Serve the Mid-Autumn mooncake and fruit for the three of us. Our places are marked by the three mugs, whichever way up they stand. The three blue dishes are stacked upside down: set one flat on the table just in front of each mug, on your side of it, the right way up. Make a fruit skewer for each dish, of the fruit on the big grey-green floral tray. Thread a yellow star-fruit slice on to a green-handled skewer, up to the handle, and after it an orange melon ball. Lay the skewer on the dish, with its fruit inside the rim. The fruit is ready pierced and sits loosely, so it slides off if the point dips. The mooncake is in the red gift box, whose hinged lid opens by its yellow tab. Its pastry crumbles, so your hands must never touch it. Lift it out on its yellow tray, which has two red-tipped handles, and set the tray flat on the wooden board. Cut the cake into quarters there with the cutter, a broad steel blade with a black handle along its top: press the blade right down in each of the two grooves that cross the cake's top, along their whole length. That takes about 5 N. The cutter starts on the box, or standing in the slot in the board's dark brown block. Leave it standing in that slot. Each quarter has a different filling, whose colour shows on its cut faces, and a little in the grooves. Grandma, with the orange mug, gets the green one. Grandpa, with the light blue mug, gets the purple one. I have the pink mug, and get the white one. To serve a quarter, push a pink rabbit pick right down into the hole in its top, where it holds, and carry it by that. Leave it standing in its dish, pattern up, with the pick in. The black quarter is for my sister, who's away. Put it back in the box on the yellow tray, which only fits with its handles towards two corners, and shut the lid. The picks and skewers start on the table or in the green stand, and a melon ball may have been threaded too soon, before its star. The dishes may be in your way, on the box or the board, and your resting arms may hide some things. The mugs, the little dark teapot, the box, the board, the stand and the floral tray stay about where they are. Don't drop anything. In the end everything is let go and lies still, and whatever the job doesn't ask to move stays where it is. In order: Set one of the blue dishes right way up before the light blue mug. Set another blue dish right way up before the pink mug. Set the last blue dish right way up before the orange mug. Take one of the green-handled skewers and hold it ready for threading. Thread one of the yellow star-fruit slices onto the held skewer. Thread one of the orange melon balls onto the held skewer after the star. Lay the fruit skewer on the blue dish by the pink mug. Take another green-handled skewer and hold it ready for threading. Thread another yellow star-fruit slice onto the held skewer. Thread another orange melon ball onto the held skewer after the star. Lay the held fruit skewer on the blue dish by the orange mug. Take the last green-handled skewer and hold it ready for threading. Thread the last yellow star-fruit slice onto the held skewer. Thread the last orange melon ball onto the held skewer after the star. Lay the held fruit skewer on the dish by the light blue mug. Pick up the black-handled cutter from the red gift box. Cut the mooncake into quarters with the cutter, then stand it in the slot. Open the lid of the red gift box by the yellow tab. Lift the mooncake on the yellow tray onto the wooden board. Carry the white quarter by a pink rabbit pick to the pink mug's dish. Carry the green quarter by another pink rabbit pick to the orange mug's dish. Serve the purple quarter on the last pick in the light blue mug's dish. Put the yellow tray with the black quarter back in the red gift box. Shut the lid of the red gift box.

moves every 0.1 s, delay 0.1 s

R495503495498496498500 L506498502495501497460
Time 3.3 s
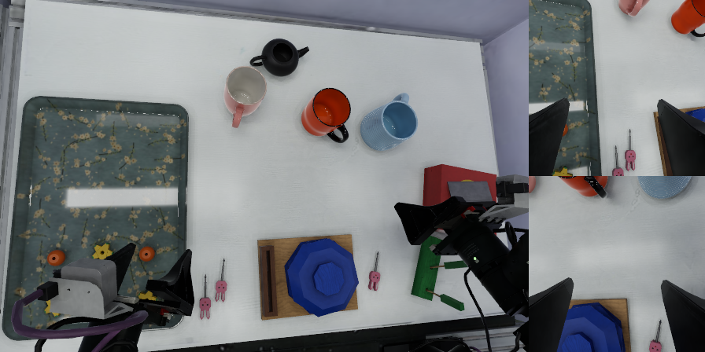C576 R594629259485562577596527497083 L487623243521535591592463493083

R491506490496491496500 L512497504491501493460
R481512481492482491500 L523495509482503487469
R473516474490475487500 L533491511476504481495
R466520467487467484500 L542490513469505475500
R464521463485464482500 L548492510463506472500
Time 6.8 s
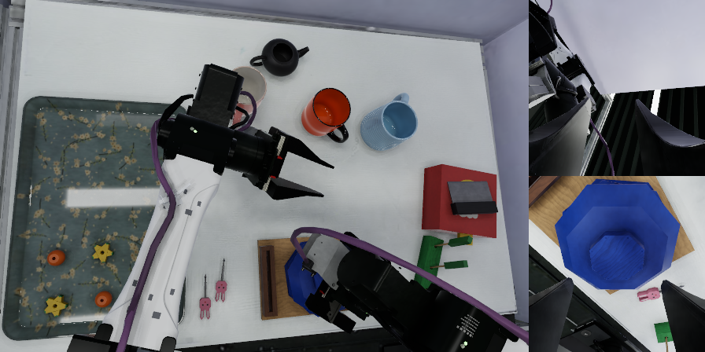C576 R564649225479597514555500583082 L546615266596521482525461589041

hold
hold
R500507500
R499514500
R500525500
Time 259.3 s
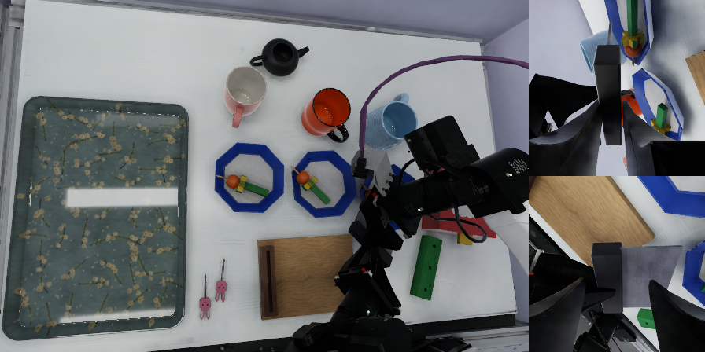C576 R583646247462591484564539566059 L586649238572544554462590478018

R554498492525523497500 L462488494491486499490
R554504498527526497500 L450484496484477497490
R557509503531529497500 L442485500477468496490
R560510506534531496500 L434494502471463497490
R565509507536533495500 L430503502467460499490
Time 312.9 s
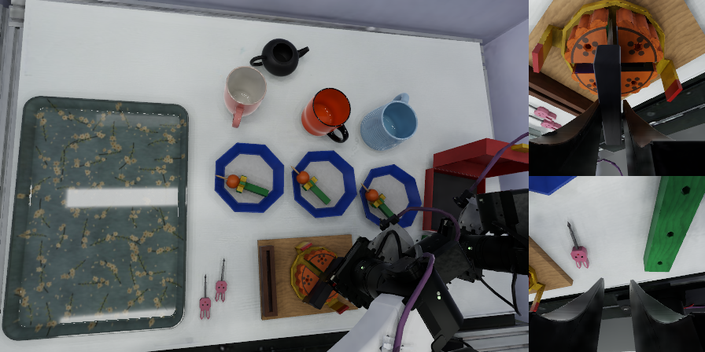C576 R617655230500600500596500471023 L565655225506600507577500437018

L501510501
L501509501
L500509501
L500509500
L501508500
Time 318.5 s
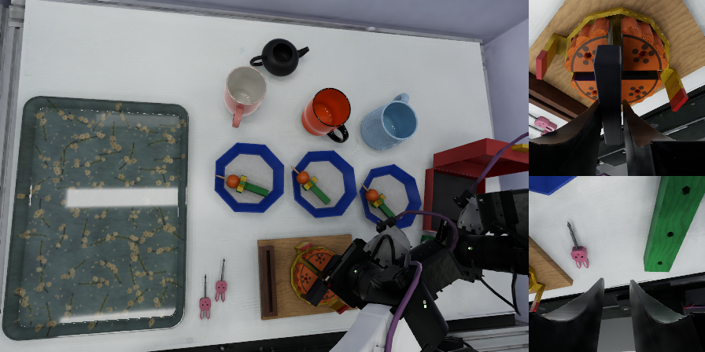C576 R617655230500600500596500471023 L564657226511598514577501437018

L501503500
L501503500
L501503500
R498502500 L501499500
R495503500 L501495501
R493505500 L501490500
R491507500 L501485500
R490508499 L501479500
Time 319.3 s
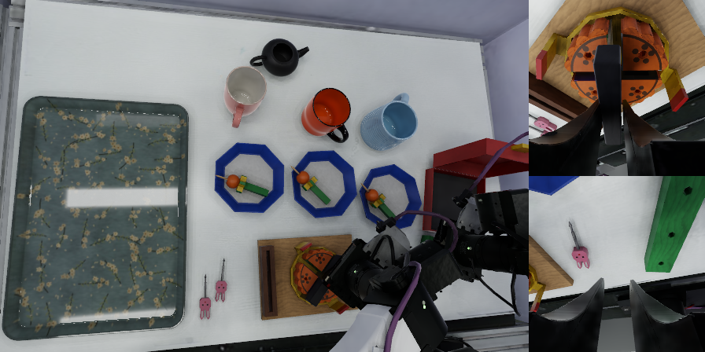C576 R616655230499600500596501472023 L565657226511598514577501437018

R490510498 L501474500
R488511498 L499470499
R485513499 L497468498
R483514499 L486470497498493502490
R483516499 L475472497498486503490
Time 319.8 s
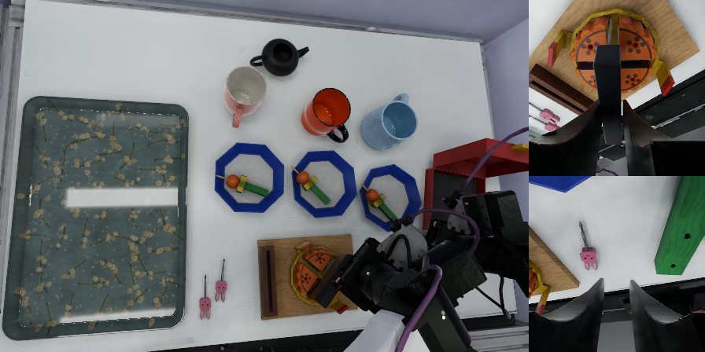C576 R611657230499600501596501473023 L566646227514598516578499437018

R484516499 L457482496497473503490
R484516500 L444484497499464502490
R485514500 L435484500500456500490
R487513500 L438481505504453497490
R489512499 L450488507506457496490
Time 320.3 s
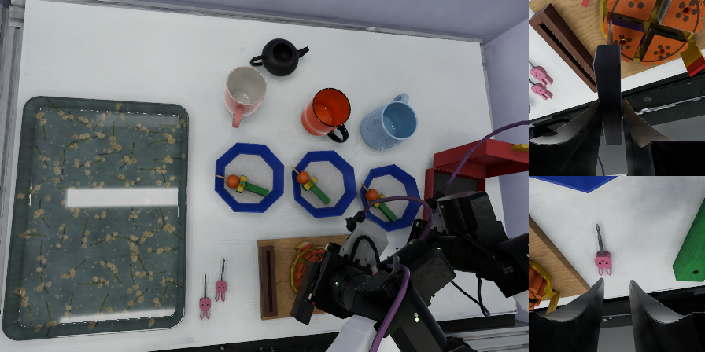C576 R606661230499600501596501473023 L548645223502599512596501471018

R490511499 L459498507506461497490
R491512498 L476508507505473498490
R490511498 L489514508504483498490
R493510498 L497509509505491498490
R496508498 L499501509505495498490
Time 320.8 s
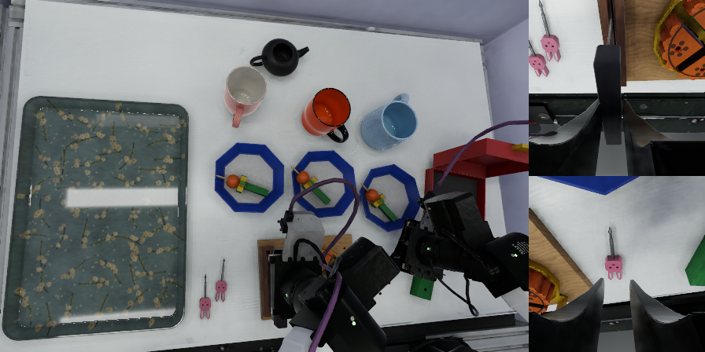C576 R602663230499600501596501472023 L537650222498599513600502502018

R498507498 L499494509505497498490
R499506497 L498492507504498498490
R499506497 L496492506504498499490
R499506496 L495492506504499500490
R499505497 L495493505503499500490
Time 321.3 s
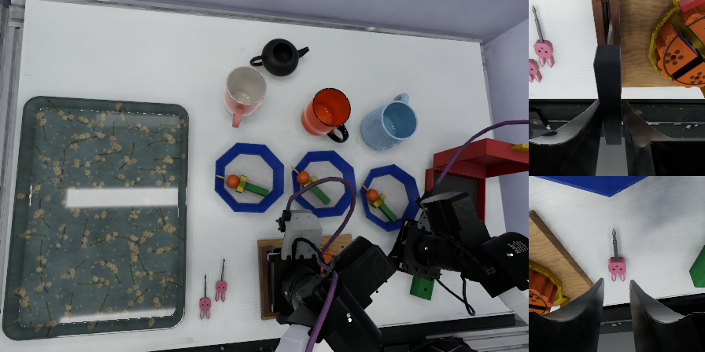C576 R602664230499600500596501471023 L538650224499599516600500504018

R499503498 L496494503
L498496502
L499498500
hold
hold
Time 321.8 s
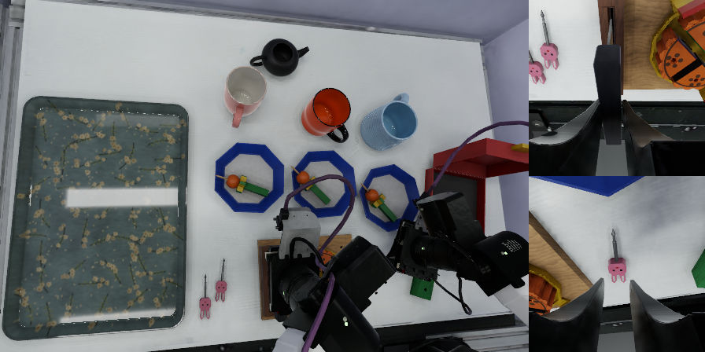C576 R602665229500600500596500471023 L537649225499598518600500505018

R499510499500496500500 L499503500
R498520498500492500500 L499506500
R497525498500492500500 L499509500
R498525501501493500500 L500511500
R498520505502495501500 L500510500
R498518507503496501500 L502507502
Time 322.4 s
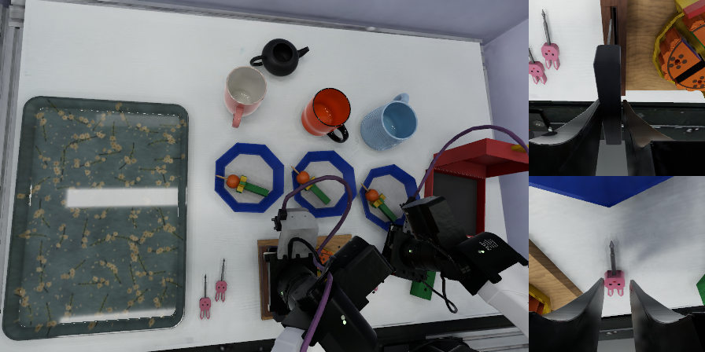C576 R601673227501600497597499475023 L536650224499598517600501505018

R499511507503497501500 L502506502
R499506505502497501500 L502505501
R499501505502497500500 L501505501
R500500503501497500500 L501505501
R500500502 L501504501
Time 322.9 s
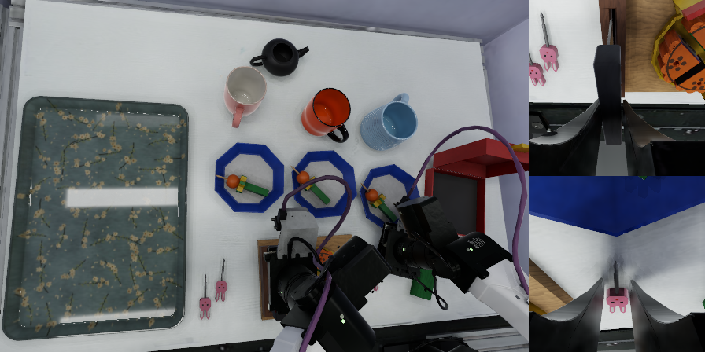C576 R601676228500600499597500476023 L537651225499598518600500505018

R501499502 L501503500
R501499502 L501503500
R501499502 L500502500
R500499502
R500499502
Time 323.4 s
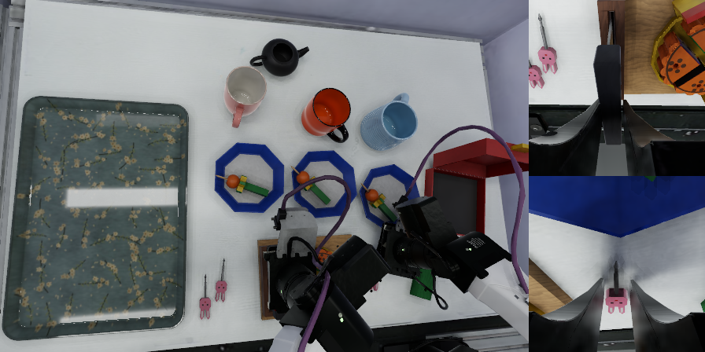C576 R601676228500600498598500479023 L537651225499598518600500505018

R500499502
R500499502
R500499502
R500499502
R500499502
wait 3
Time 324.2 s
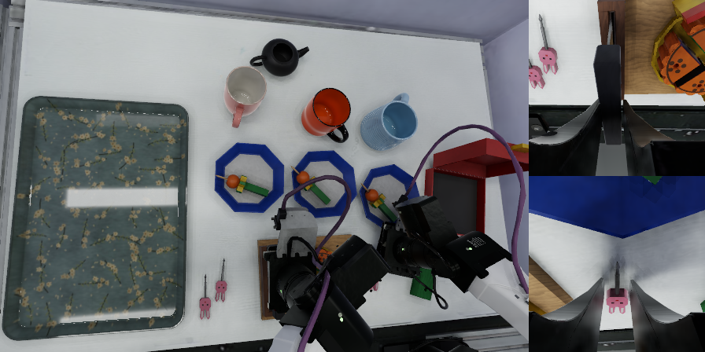C576 R601676229500600499598500479023 L537652225499598518600500505018

hold
L500503499
L500505500
L500509500
L500513500
L500516499
L501516500
L501515500
L500514500
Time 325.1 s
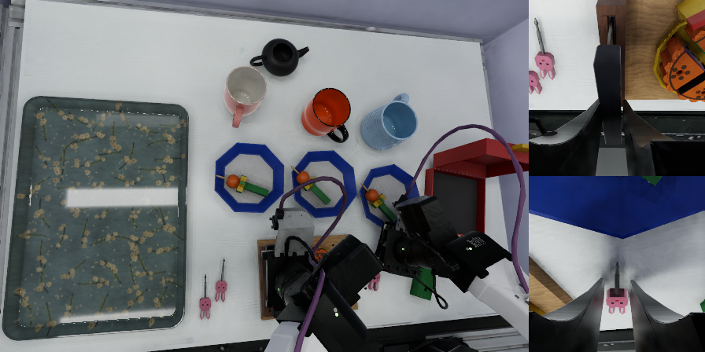C576 R601676229500600499598500479023 L537656225499598518600500505018

L500510500
L500507500
L500504500
L500504500
L500503499
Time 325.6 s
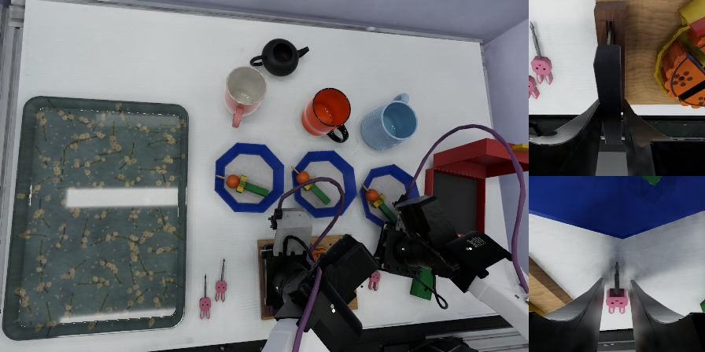C576 R601676229500600499598500479023 L537657225499598518600500505018

L500504499
L499503499
L500502500
hold
hold
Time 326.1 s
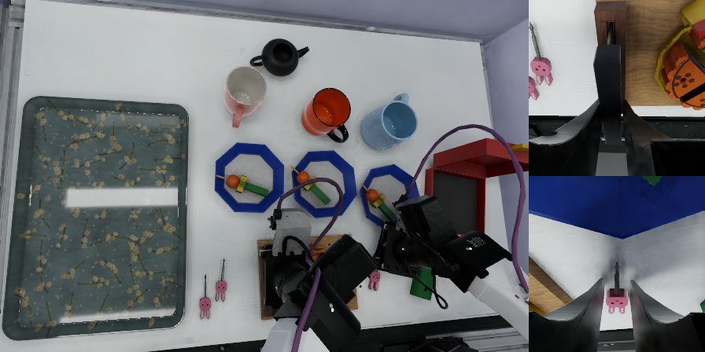C576 R601676229500600499598500479023 L537658225499598518600500505018

R500500500500500500476 L500500500500500500527
R500500500500500500476 L500500500500500500527
R500500500500500500486 L500500500500500500525
hold
hold
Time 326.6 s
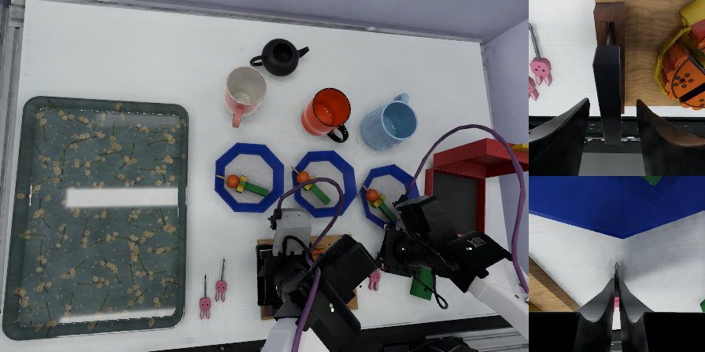C576 R601676229500600499598500479004 L537658225499598518600500505043

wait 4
L500495500
L500490499
L499479499
L500469500501500500500
R500490500 L502460499511504501500
R500480500 L502457497520508503500
R493462501498500502497 L501458494531512505500
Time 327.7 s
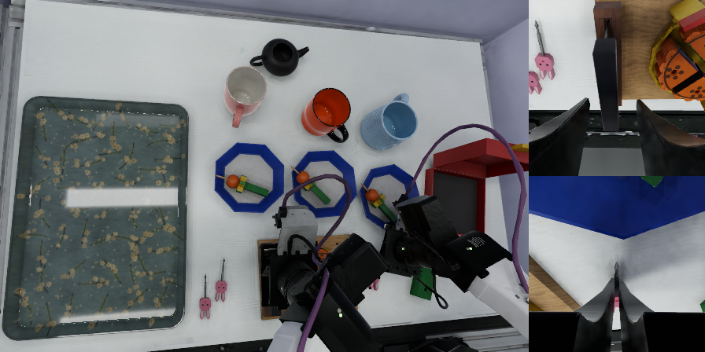C576 R601675230500600500598500479003 L538652226498597523600501503043

R487448498496500504497 L504454494540515504500
R471438497491498509497 L503455498545516504500
R456435493487496513497 L502460504547515504500
R450440490486494513497 L506463508548516506500
R451450487485492511497 L510464509548517508500
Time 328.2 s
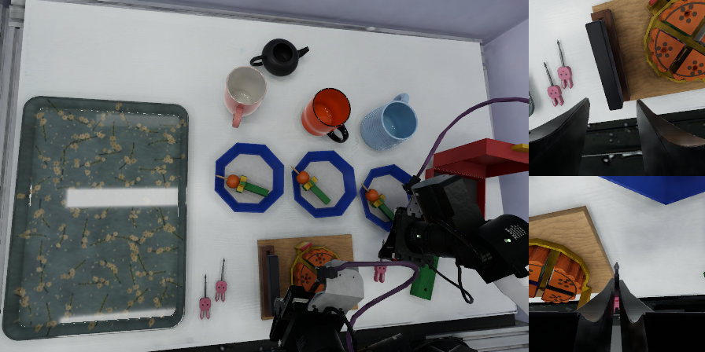C576 R589653238491600500598509484003 L540641219503578563597513479043

R463463483486493508497 L515465508546520511500
R471470484488495506497 L519465506544521513500
R484481483490498504497 L522468504540522517500
R492490484491499502497 L525470501537522520500
R496496485492500502497 L528474499533522523500
